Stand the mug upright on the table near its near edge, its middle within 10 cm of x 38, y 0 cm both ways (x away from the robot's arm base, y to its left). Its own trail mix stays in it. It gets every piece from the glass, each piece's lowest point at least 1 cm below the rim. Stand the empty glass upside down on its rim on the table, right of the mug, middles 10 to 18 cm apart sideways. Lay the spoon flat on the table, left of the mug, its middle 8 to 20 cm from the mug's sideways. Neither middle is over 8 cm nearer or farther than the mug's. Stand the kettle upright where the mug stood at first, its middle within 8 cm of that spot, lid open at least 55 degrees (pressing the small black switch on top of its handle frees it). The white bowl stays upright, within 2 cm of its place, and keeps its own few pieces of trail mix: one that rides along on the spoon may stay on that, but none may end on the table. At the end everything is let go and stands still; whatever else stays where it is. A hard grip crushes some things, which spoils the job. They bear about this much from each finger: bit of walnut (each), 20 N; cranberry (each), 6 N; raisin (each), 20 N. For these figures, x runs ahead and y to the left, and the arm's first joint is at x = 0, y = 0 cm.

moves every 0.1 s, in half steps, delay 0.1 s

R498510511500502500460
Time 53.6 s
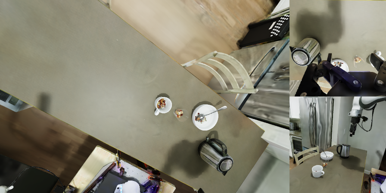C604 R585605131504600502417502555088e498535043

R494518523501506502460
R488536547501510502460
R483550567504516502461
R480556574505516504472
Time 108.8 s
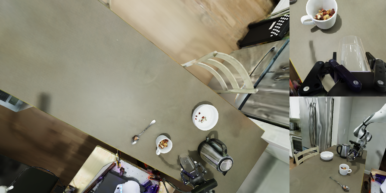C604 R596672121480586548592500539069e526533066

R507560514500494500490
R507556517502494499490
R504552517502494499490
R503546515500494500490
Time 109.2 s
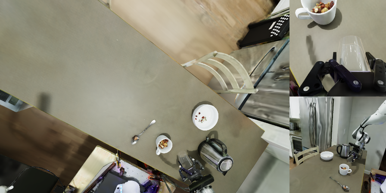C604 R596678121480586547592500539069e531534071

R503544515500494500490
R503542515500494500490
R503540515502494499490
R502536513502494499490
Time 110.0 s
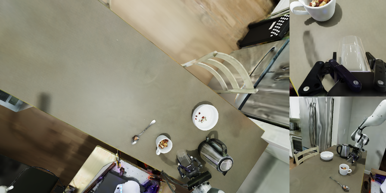C604 R597682121480586547592500540072e535536076

R499522513502494499508
R497522509
R496520505
R498512501
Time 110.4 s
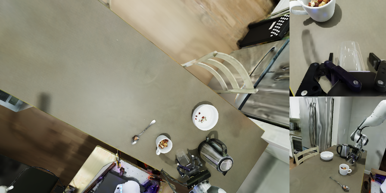C604 R597684123479586547591499541083e536537077

R500506500
hold
R500494500
R500494500
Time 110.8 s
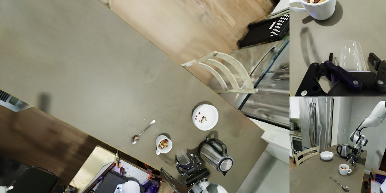C604 R597686123479586546591500542083e538537079

R499494498494502499500
R499496498487502495500
R498496497473502489500
R493496497463502484500
R489492498456502482500
R484490498455502480500
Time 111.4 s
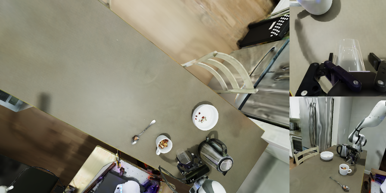C604 R599687123484592535590500543083e536537080

R483488497455502480500
R487488495455504477500
R487490492457504476500
R487490492457504476500
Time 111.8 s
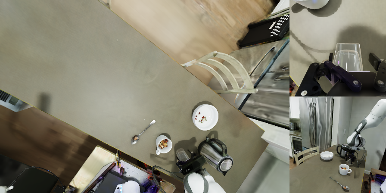C604 R598687123494599510590501544083e533536081

R489492491458504478500
R490492490458504478500
R494492487457506479500
R501490487454506478500
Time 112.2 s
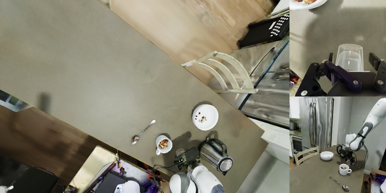C604 R597687123505599488590500544083e531536082

R507492488451504478500
R512494489450504476500
R515498490455502477500
R516498492462502480500
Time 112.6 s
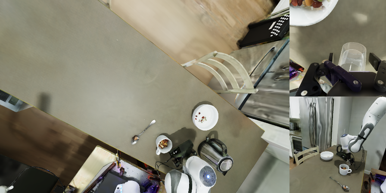C604 R595686122514593467590501543083e530537087

R516498492475502485500
R516496492483502490500
R515494490490502492500
R513492491491500494500
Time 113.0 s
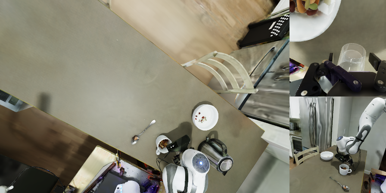C604 R596687122519589457591501542083e531540092

R510492490493500493460
R509492492494500495460
R505494494495500496460
R502496496496500498460
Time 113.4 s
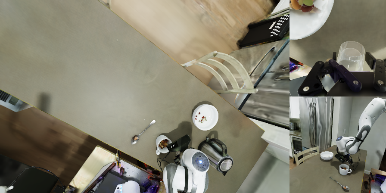C604 R597686122520587455591500542065e531540093

R502498499499500498460
R500498500499500498460
R500498500500500500460
hold
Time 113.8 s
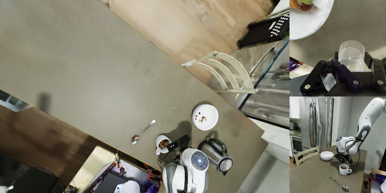C604 R597686121521586454591500542061e531540093

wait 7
R500486500512500507490
R502474499524500510490
R500462500538500517490
R494456499550500524490
R486458497557498527490
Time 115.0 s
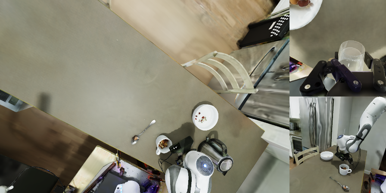C604 R599683122517590461591500541061e531538089

R481462496561498526490
R477472501560498524490
R476478504559498523490
R477484506559498523490
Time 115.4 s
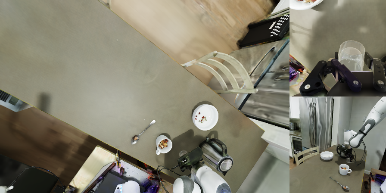C604 R598679122504599486591503541061e529535077

R481486508560498520490
R487486506558500518490
R489486505557500517490
R490486507555500516490
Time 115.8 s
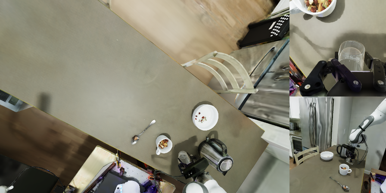C604 R596678124490598514591504542061e528533071

R486486507553500517490
R487484509554502519490
R492482510554502519490
R500484510554502519490
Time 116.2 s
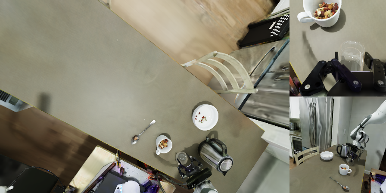C604 R592676125479589540590502543061e529534070

R507488507551504518490
R513496501548504518490
R517504496547504519490
R519512492547504519490
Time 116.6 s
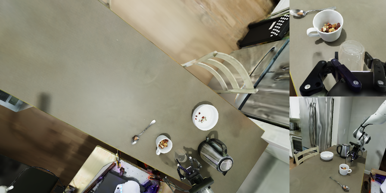C604 R589672129469571563590501544061e533535072

R522520490545506520490
R524530489542506520490
R524536486542506520490
R523544487529504514490
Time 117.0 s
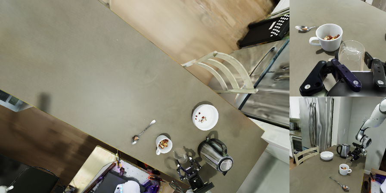C604 R589671129462548579590500543061e544541082

R521548488516504509490
R519546492509504506490
R517534496505504504490
R517524496
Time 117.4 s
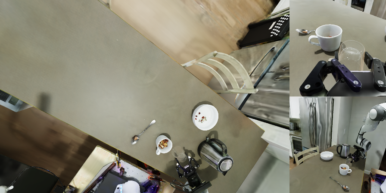C604 R590675129459536584590500544061e554549090

R516518492
R515512490
R515510490500506500490
R513510491498506501490
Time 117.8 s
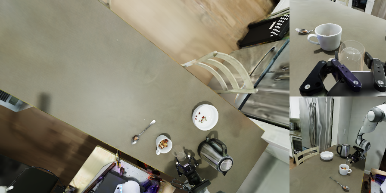C604 R590676129459535584590500544061e557551091

R512510489497506499490
R510510490497506499490
R507508493
R505506497
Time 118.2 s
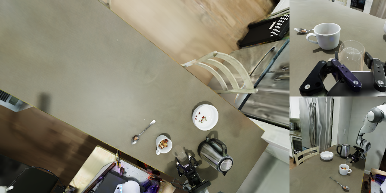C604 R591677128460535585591500543061e557551091

R500506500
R498504501
hold
hold
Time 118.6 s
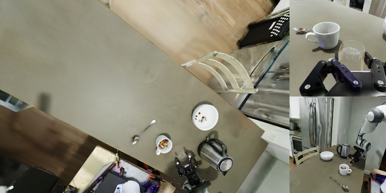C604 R592678128461535585591500542061e558552091

hold
hold
hold
R498506501
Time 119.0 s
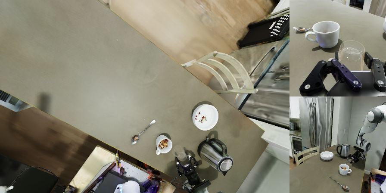C604 R592678128461536585591500542061e558552091

R498516501
R498514501
R497514499
R499510498501500502527
R499510496500500500527
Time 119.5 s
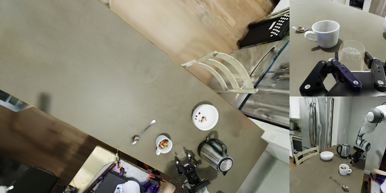C604 R592679128461536585591500542061e558552091

R499510496500500500527
R499508496500500500520
R499508496500500500510
R501506497
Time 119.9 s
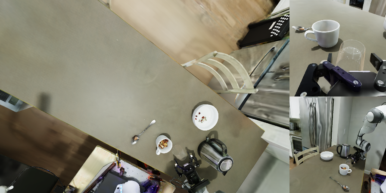C604 R591679128461536585591500542088e558552092

hold
hold
hold
R501496502
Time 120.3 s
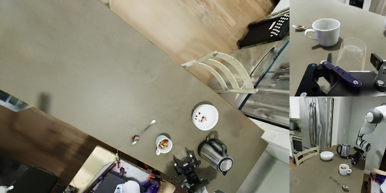C604 R591680128461536585591500541088e559553092

R501496502
hold
R509478484
R517458464
R525422441493498497500
R529390422485498496500
R526366432474500491500
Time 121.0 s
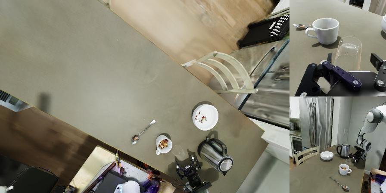C604 R595677123461538584591499542088e557551089

R519356446464502486500
R505366468460502484500
R488378486462504483500
R477416499476504490500
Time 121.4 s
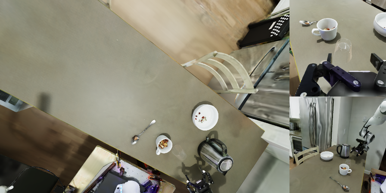C604 R602660112464556574590500544088e542538074

R471450503489504495500
R469482504
R473504499
R477512499
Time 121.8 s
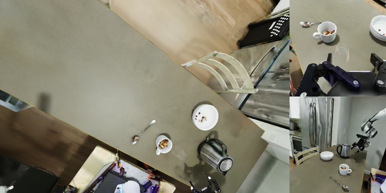C604 R601650113468562572591498542088e529533060

R480510499
R486504500
R491496501
R496492501
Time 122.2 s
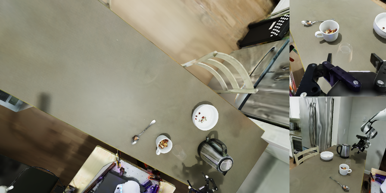C604 R599653113467563570591501542088e529533059

R500494500
R500496500
hold
hold
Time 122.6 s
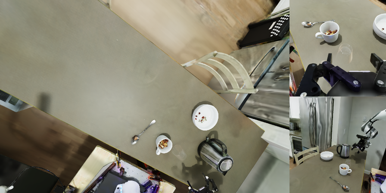C604 R598651113467563571591500542088e528533058

hold
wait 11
R508496504501490494468
R514490507502480489468
R523480513505466482471
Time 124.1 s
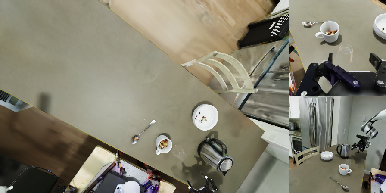C604 R599652113467563570590500543080e528533058

R528474517505454479482
R531472517507448478492
R534472518504446478500
R534474518504444478500
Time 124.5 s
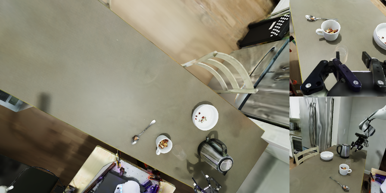C604 R602648116461565565580489559056e530534062

R533474516505444479500
R535472515507444478500
R535474512507444478500
R535474512507444478500
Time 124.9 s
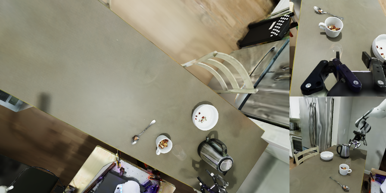C604 R607644119454570555560479577056e535535070

R533472514507442478500
R533472514505442479500
R533474514505442479500
R533474514505444479500
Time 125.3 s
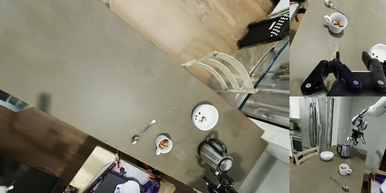C604 R611640122450574544535471589056e538537076

R535476512505444479500
R534476511506444481500
R534476511506442481500
R534476511506442481500
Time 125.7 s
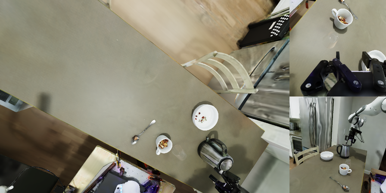C604 R616637125450580533508466594056e541539081

R534476511506442481500
R534478511506444481500
R534478511506444481500
R532480512505444479500
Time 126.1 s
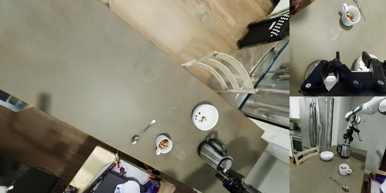C604 R621634128453585522479465591056e542541084

R532480512505442479500
R535482512505442479500
R538484513505444479500
R541486513505444479500
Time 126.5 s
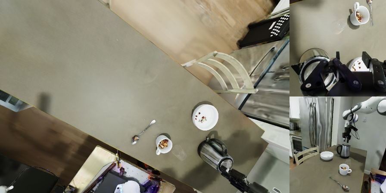C604 R625632131458590512452466581056e543541087

R542488515506444477500
R542490515506444477500
R542490515506444477500
R541490513507444478500
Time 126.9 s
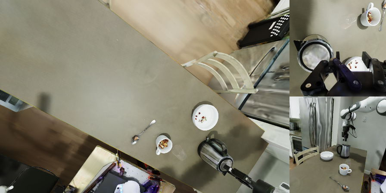C604 R630630134467594505429472565056e543542088

R541490513507444478500
R539490515507444478500
R539490515507444478500
R536488514507444478500
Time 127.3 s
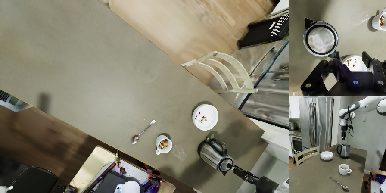C604 R636629137478598500412480543056e542542089

R533488514505446479500
R522488507504460485500
R516488506505464487500
R512488504505466489500
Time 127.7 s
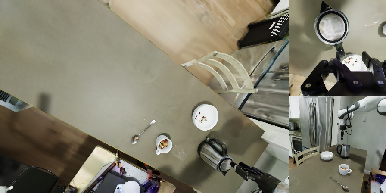C604 R641628140489599498403490522056e541542090

R511488502505466489500
R506490498506470491500
R506492498506472491500
R503494498506470491500
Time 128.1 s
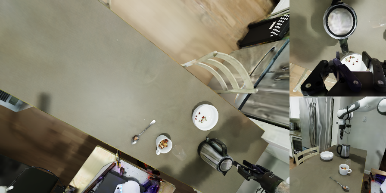C604 R645627142495600498400496509056e541542090

R502496496504472492500
R497496495504480495500
R493498493503486498500
R489498491503490501500
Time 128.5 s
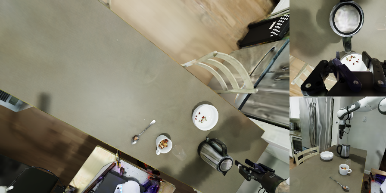C604 R647626143500600499400500499056e540541089

R489498491503492501500
R490498490501492502500
R490498490501492502500
R490498490
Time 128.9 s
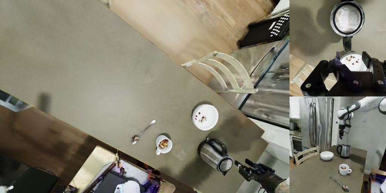C604 R646626143500600499400500497056e540541089

R493498493
R495500496
R499500498
hold
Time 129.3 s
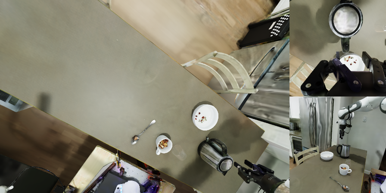C604 R645626142500600500400500495056e539540087

R504502499
R504502499
R504502499
R504500499
hold
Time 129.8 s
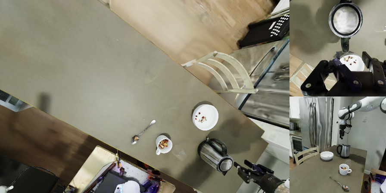C604 R645626142500600500400500495056e539540087

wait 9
R503524501
R501548502500496500500
R500578500500494500500
R496598501500492500500
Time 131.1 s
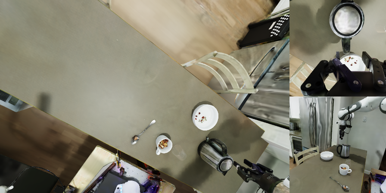C604 R646629142500600499400500494056e540541088

R493582500
R491576501
R491564501
R489558502507500503500
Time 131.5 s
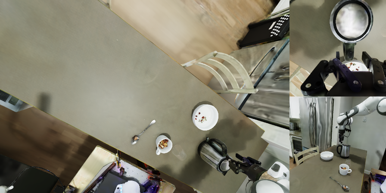C604 R646641141501600497400501491056e541542091

R489552502507500503500
R491544504507500503500
R491538504507500503500
R491530504507502503500
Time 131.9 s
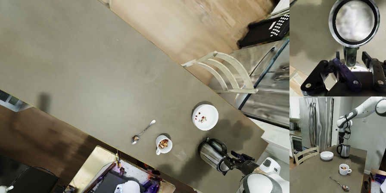C604 R646648141501600497400501490056e543544092

R491528504505502504500
R491520504505502504500
R492520506507502503500
R492522506507502503500
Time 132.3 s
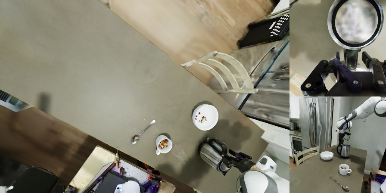C604 R646651141501600497400501490056e543544093

R491524504507500503500
R491520504
R491514504
R491508504506502501500
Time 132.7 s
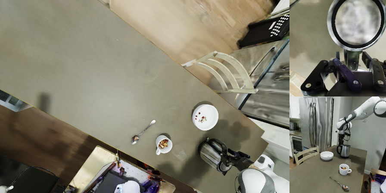C604 R646654141501600498400500490056e544545094

R491506504506502501500
R491506504506502501460
R489504502504502502460
R491502501504500502460
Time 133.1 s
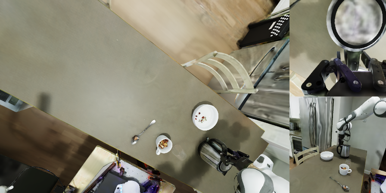C604 R646655141501600499400501491048e544545094

R494498502501500502460
R496496501501500502468
R497496499500500500474
R497496499500500500474
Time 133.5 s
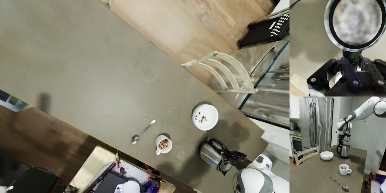C604 R645655142500600500400500491027e544545094

R497496499500500500474
R497496499
R497496499
R497496499
R497496499
R497496499
R497496499
R498496501
R498496501
R500496500
R501496502
R501496502
R501496502
R501496502
R501468502
R501438502
